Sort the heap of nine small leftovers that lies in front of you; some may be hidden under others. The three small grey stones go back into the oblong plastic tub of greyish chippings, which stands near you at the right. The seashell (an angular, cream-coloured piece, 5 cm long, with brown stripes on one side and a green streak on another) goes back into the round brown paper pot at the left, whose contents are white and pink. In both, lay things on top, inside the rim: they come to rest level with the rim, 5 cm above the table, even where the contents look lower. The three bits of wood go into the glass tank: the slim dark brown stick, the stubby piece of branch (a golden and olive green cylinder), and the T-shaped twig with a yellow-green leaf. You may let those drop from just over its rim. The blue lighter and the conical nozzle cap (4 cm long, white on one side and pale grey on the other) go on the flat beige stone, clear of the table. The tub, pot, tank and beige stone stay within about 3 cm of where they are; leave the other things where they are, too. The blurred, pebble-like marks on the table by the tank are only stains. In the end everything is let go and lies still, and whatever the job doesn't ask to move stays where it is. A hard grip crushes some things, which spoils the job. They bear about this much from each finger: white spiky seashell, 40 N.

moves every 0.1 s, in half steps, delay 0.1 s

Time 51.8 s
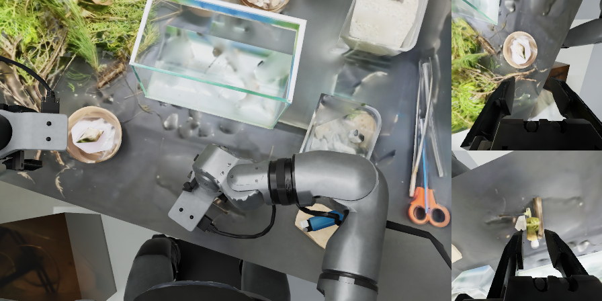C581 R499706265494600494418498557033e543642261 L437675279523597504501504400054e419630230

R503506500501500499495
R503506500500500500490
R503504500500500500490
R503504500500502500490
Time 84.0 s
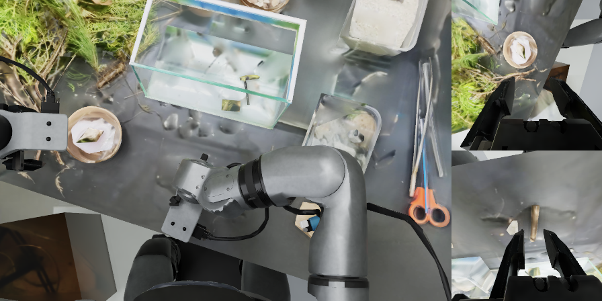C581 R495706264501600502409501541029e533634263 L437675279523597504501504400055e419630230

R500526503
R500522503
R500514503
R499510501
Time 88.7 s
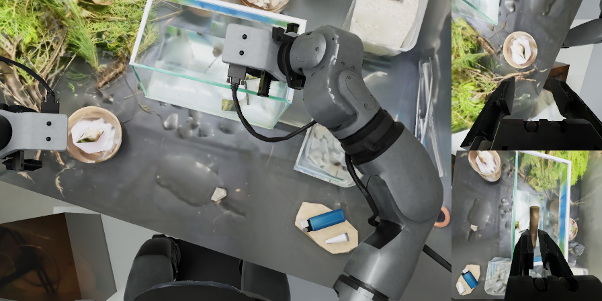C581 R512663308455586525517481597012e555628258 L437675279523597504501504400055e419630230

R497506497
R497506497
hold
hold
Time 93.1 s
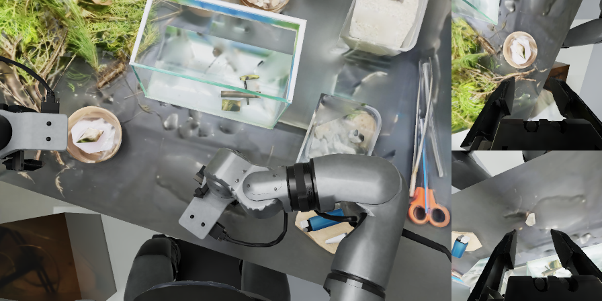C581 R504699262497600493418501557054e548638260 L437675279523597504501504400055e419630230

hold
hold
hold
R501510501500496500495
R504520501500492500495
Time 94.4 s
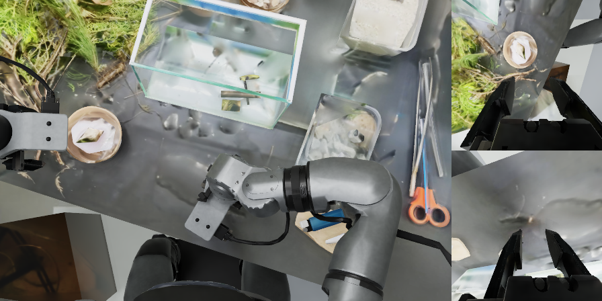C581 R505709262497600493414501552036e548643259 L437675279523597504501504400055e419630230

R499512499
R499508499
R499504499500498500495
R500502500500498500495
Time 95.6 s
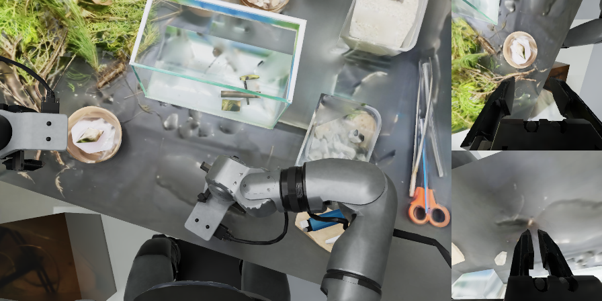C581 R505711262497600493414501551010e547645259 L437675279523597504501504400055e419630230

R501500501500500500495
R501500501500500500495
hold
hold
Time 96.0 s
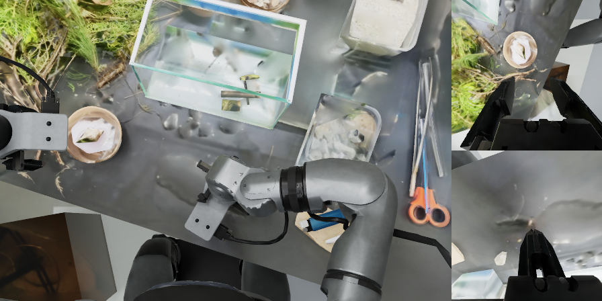C581 R505711262497600493414501551000e548644259 L437675279523597504501504400055e419630230

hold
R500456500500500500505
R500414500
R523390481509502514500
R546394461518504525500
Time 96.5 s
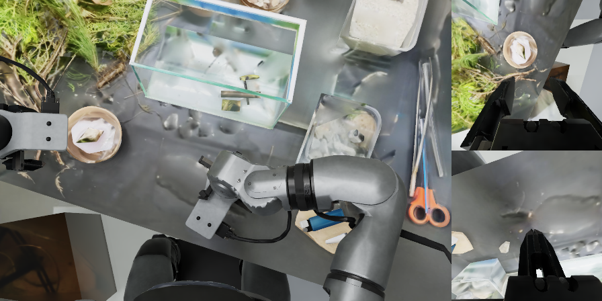C581 R506702263497600495414500551000e550640259 L437675279523597504501504400055e419630230

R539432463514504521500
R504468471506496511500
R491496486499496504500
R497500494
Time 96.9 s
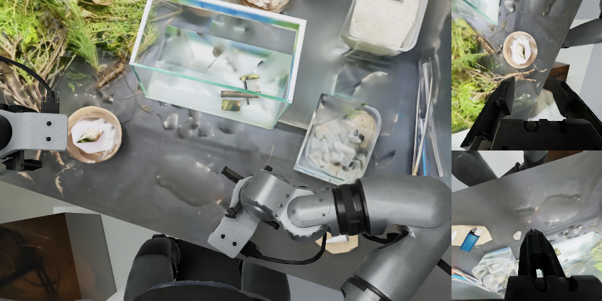C581 R512691258487599502416488552000e561633254 L437675279523597504501504400055e419630230

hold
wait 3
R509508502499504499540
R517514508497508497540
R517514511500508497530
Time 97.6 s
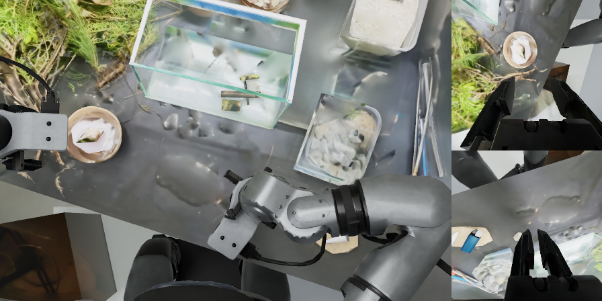C581 R512692258487599501416489554021e561633254 L437675279523597504501504400055e419630230

R520516513498508496511
R522516515498508496500
R519514515498508496500
R520514513498508496500
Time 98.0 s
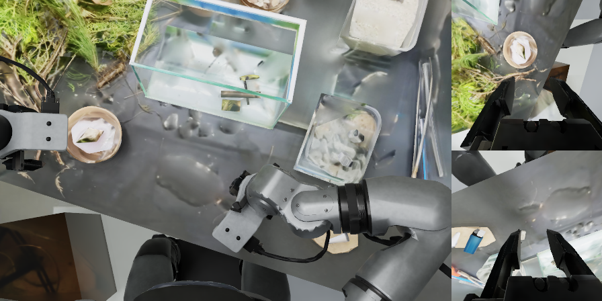C581 R515694260489599500419491558041e563634252 L437675279523597504501504400055e419630230

R520516513498508496500
R519514512498506496500
R520514513498508496500
R523516516498510496500
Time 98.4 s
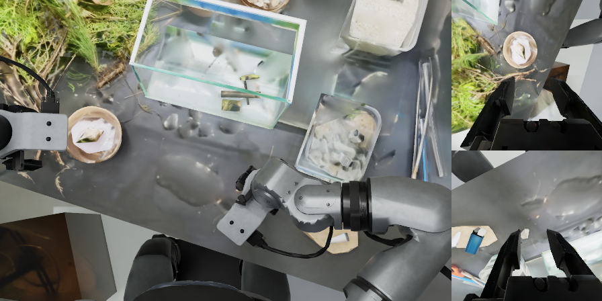C581 R518697261491600499422494562041e564634252 L437675279523597504501504400055e419630230

R520514513498508496500
R520514513498508496500
R523516513498510496500
R520514510498508496500
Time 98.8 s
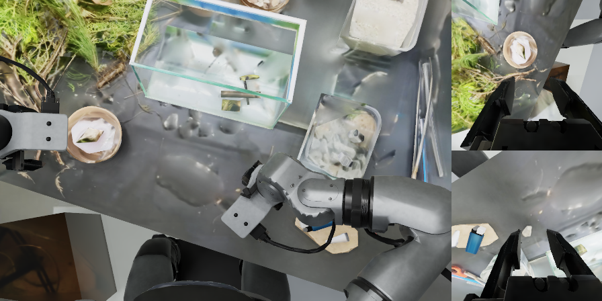C581 R521699263493600498425496566041e564635251 L437675279523597504501504400055e419630230

R522514512498508496500
R523516513498508496500
R520514510498508496500
R522514512498508496500
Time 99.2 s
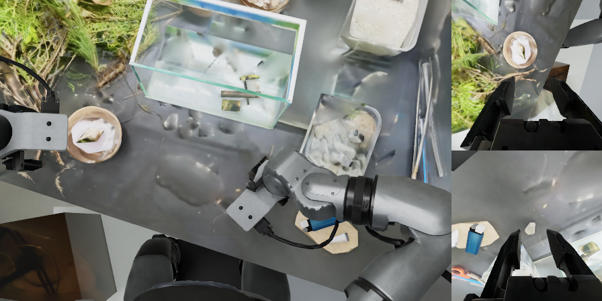C581 R523701265494600497428498569041e565636250 L437675279523597504501504400055e419630230

R523516513498510496500
R520514510498508496500
R513518506
R506522503
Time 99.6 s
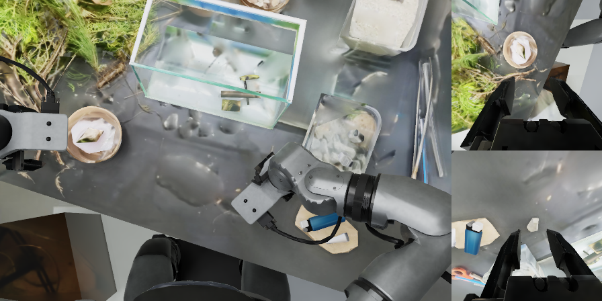C581 R527704266496600496431501573041e565637250 L437675279523597504501504400055e419630230

R501528501
R502526504
R503524506
R504520504
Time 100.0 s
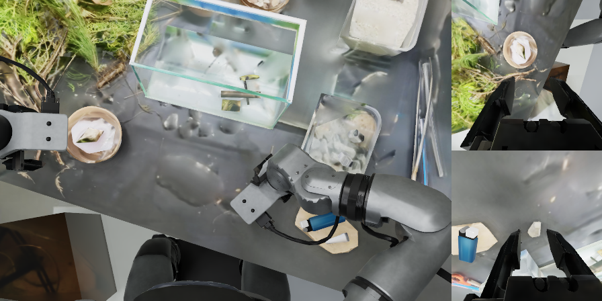C581 R526709266496600495432501573041e564639250 L437675279523597504501504400055e419630230

R504514504
R503508503
R503504503501498499495
R503502503500498500495
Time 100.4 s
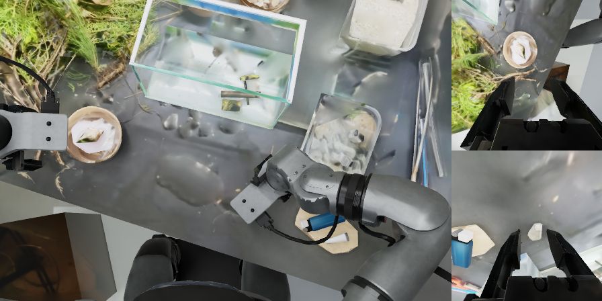C581 R527711266497600495432501573040e564640251 L437675279523597504501504400055e419630230

R503502503500500500490
R501502501501500499490
R501500501501500499490
R501500501501500499490
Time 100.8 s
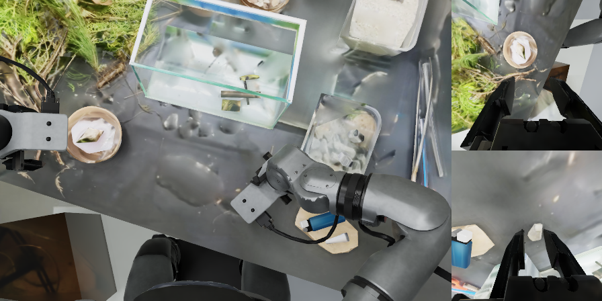C581 R527711266497600495432501573028e564640251 L437675279523597504501504400055e419630230

R500500500500498500490
R500500500500500500490
R500500500500500500490
R500500500500500500495
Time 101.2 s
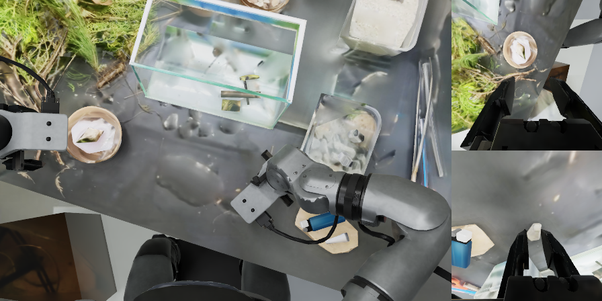C581 R527711266497600495432501573021e564640251 L437675279523597504501504400055e419630230

R500500500500500500495
R500456500500500500495
R500414500500500500505
R522390517503512511500
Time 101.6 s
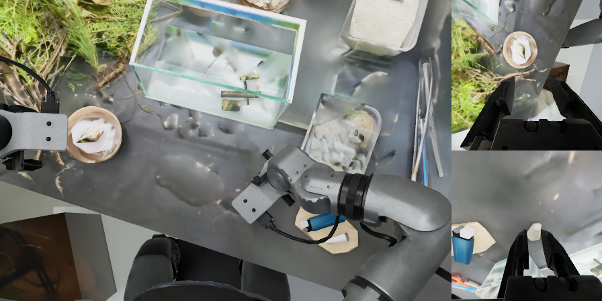C581 R527710266497600496431501573021e564640250 L437675279523597504501504400055e419630230

R545394530505524521500
R535434524504520520500
R505466513502506513500
R489490503500500506500
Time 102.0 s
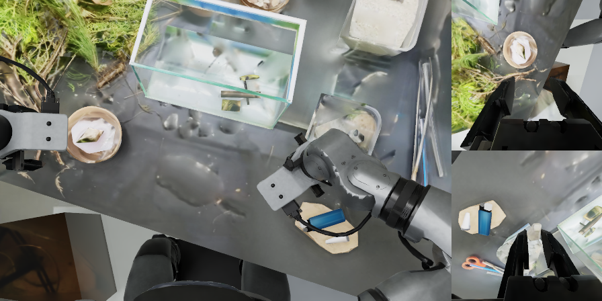C581 R535693271491600500440495580021e572628242 L437675279523597504501504400055e419630230

R494494503
R496496504
R496496504
R499496504
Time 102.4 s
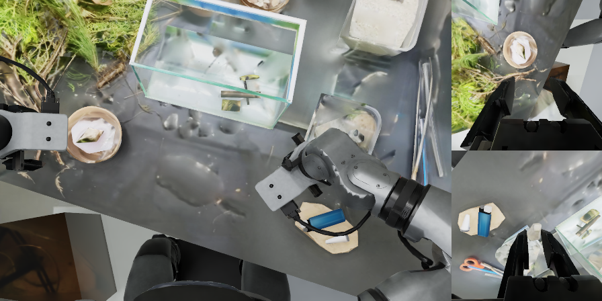C581 R533692271489599499440494579021e572628242 L437675279523597504501504400055e419630230

hold
hold
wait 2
R510502507500506500500e501502499
R534506525498526496500e503508497
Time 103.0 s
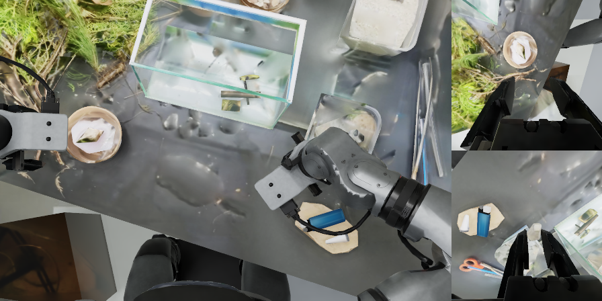C581 R533692271489599500440493580021e572628242 L437675279523597504501504400055e419630230

R566510541497548492500e505514494
R591514545495564487500e507520493
R592512538497564489500e507518490
R571508526497550492500e505514494
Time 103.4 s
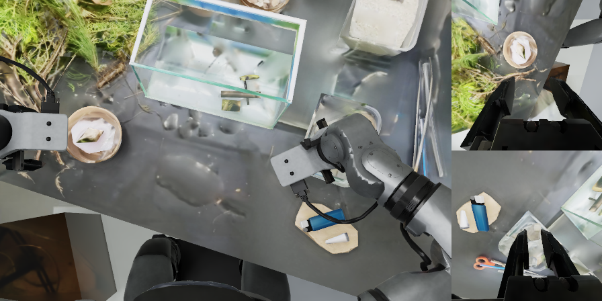C581 R544694277494600500463497593021e572631241 L437675279523597504501504400055e419630230

R536502514498528496500e503506497
R514500505499512499500
R504502498
hold
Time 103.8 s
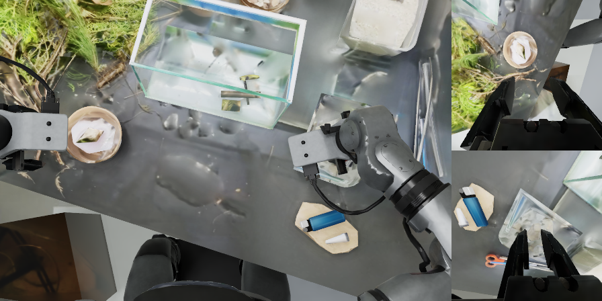C581 R550694280496600500479499598021e573632241 L437675279523597504501504400055e419630230

hold
hold
R501512499
R501520499
R501522501
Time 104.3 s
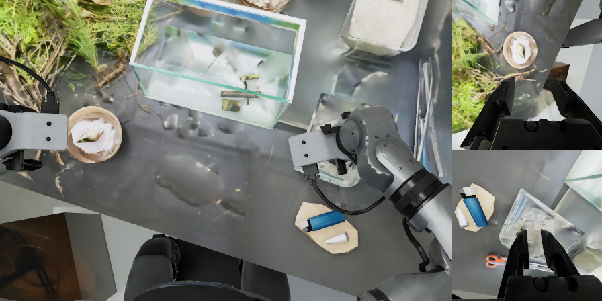C581 R550695279496600499480500598021e573632241 L437675279523597504501504400055e419630230

R503518500
R503512500501498499514
R503506500501498499510
R503502500501498499506
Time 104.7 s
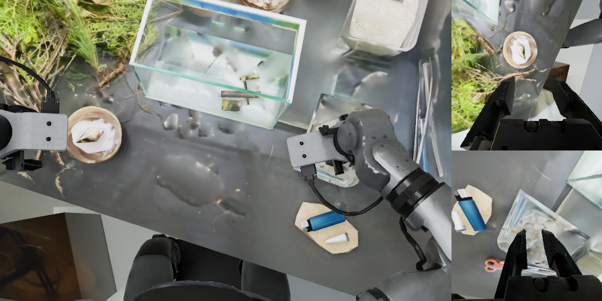C581 R550698279495600499480500598028e572634241 L437675279523597504501504400055e419630230

hold
hold
R503502500
R504478501
R503454500
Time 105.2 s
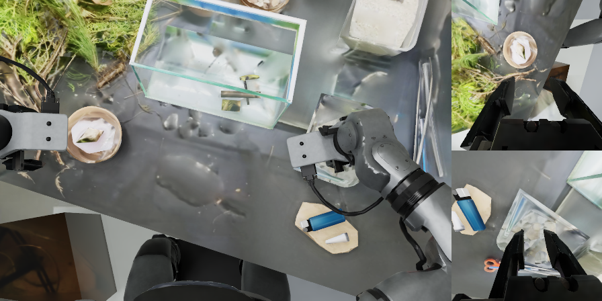C581 R551697279496600500480499598031e573633241 L437675279523597504501504400055e419630230

R526424486500498500524
R550410472501500501524
R565404459500500503514
R557404458499496504500
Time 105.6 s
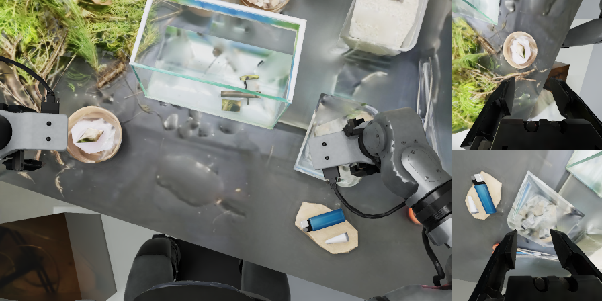C581 R557687278498600500482499598052e575627236 L437675279523597504501504400055e419630230

R531436474499494504500
R508470491500496506500
R494494500
R496496502
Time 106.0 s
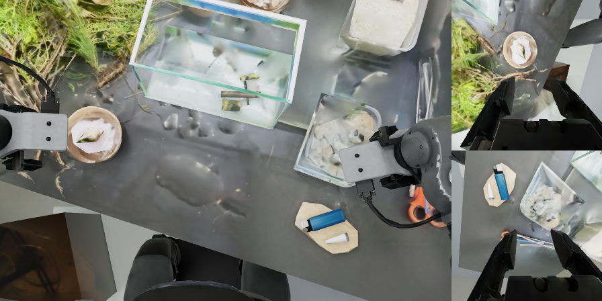C581 R564676272497600500479500598054e577621227 L437675279523597504501504400055e419630230

R499496501
R499496501
hold
hold
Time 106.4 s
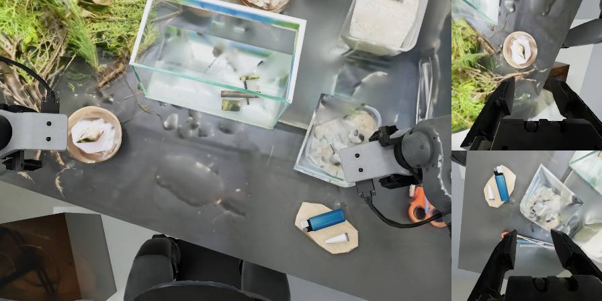C581 R564676272496600500479499598054e577621227 L437675279523597504501504400055e419630230

hold
hold
hold
hold
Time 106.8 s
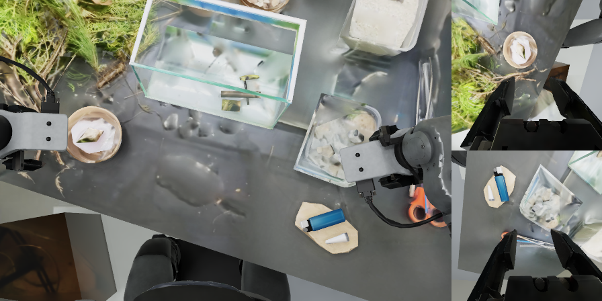C581 R564675272496600500480499598054e577621227 L437675279523597504501504400055e419630230

hold
hold
hold
hold
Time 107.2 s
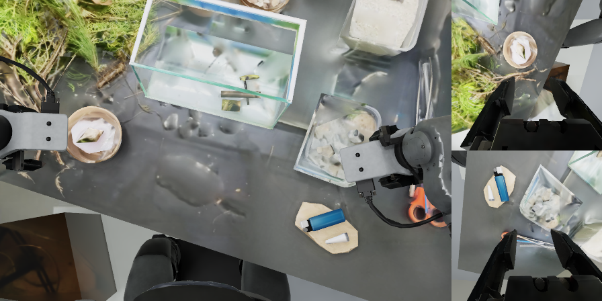C581 R564675272496600500480499598054e577621227 L437675279523597504501504400055e419630230

hold
hold
hold
hold
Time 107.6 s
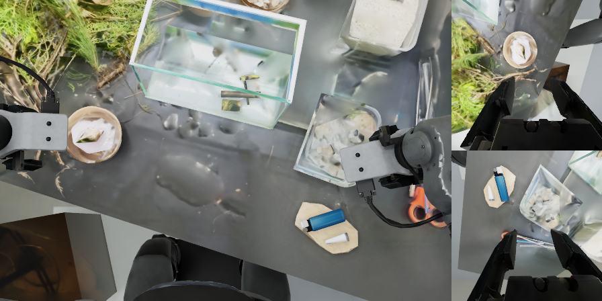C581 R564675272496600500480499598054e577621227 L437675279523597504501504400055e419630230

done
